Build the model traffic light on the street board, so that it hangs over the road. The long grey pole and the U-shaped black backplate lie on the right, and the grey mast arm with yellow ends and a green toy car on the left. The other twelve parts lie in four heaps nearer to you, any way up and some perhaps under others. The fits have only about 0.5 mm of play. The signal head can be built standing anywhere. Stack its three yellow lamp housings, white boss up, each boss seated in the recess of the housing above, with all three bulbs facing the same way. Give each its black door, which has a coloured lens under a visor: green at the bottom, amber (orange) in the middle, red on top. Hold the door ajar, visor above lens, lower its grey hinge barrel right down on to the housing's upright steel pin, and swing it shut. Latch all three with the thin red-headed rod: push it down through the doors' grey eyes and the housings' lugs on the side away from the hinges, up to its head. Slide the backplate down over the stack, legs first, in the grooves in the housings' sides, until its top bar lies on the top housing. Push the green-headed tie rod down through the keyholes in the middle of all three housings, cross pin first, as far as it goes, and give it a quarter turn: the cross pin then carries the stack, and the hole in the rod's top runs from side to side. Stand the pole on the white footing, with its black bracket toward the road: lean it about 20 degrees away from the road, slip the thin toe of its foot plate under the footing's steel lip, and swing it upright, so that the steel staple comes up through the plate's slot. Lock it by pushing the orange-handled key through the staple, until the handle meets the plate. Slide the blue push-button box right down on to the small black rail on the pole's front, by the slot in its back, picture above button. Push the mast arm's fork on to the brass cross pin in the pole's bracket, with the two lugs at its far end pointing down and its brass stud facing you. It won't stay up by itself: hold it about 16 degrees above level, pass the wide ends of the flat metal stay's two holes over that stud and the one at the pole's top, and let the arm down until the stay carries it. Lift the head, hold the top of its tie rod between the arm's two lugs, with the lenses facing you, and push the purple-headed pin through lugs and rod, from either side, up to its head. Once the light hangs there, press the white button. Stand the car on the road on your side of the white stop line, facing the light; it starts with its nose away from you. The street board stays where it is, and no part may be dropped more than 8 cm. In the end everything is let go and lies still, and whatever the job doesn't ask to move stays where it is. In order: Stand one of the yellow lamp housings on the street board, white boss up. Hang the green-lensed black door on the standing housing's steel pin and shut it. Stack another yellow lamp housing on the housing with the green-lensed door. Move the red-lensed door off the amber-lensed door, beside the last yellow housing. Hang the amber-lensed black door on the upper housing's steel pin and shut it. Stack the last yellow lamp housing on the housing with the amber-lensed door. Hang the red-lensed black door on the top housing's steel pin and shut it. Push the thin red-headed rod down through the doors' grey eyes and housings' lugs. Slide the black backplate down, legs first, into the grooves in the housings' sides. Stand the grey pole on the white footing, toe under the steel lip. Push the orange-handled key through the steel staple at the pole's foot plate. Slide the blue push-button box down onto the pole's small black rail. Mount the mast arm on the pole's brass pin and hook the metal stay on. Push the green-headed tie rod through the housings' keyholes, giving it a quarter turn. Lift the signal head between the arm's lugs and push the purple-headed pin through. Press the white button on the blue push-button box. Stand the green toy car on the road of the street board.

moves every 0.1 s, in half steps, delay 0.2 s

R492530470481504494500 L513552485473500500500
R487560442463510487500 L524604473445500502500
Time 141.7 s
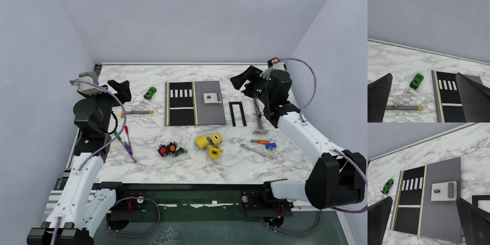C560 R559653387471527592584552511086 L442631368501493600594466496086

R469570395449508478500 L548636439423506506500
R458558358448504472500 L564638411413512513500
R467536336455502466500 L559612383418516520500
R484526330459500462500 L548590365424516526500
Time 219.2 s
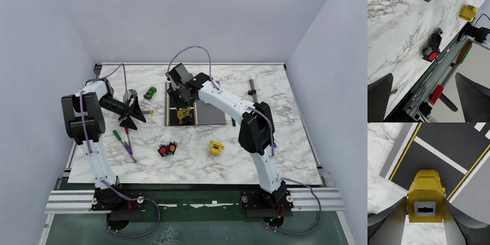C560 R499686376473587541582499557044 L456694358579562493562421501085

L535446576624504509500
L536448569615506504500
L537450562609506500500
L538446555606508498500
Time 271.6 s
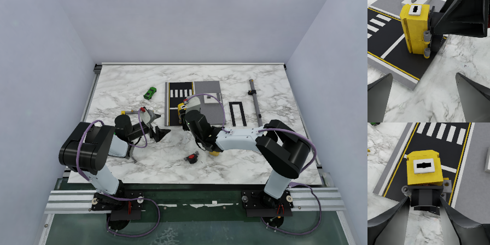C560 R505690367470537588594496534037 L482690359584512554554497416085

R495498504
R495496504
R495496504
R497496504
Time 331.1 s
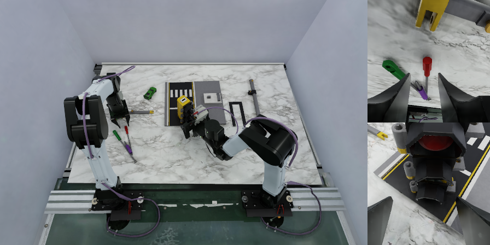C560 R507700366442521579580498559085 L430708362498600493592505538036

L500500500500500500500
L500500500
hold
hold
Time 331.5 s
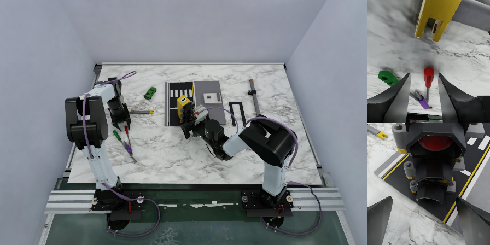C560 R507700366442521579580498559085 L430711361497600494592505538035

R493502499 L501498506504502500500
R487500500500498500500 L503496512508502498500
R482500500 L503494516510502497500
R488504499 L503494521514504497500
R496510497 L502496528519504498500
R504514498 L502498523519504498500
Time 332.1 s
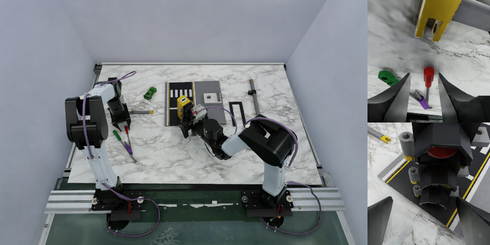C560 R505698366441520578580499560085 L430711361497600494592505538035

R504516498 L503500521518504496500
R504514498 L503500521516504497500
R504514498 L503500521513504496500
R504512498 L503498521513504496500
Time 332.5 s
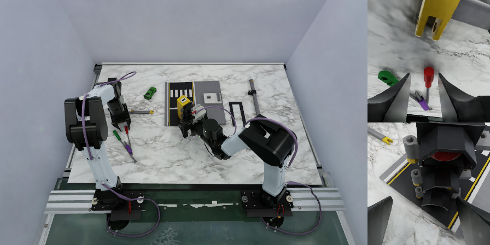C560 R504699366441520578580498560085 L430711361497600497592504538035

R502508499 L503500521513504496500
R502504499 L503500521513504496500
L503500521513504496500
L503498521512504497500
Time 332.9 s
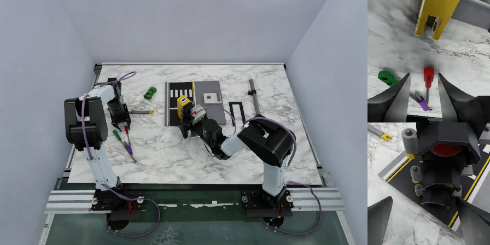C560 R505700366441521578580498561085 L430711361497600497593504538035

L503498521510502497500
L502498519508500498500
L501498515506500499500
L499498512
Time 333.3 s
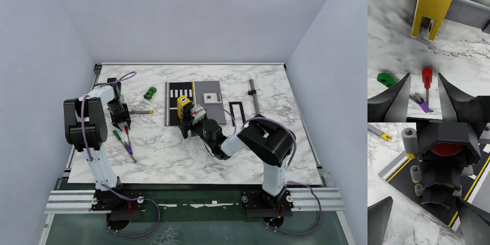C560 R505700366441521578580498561085 L431711362499600500593501536035

L497498508
L498498505
L498498505
L498498505
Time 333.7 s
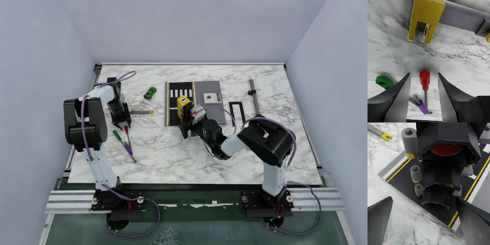C560 R505700366441521578580498561085 L431711363499600502593500536035

L498498505
L498498505
L498498505
L497498504
L497498504
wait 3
L499500494
